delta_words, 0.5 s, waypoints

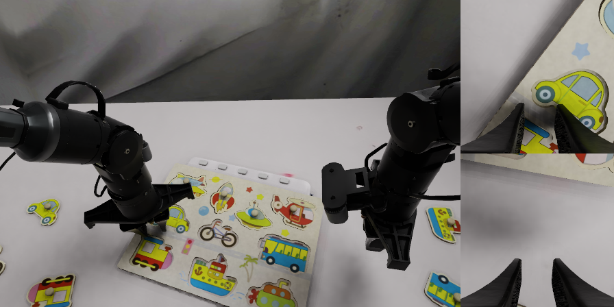R 202 413 266, 3 100 4, 19 -5 98, 26. L -144 448 314, 6 99 14, 96 -9 26, 25. Camera 477, -2 67 74, 100 3 0

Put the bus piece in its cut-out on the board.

R right 61 up 2 near 36 tipnear 1 ccw 8 tipleft 1 open 1 L left 1 down 2 near 1 tipaway 0 open 1
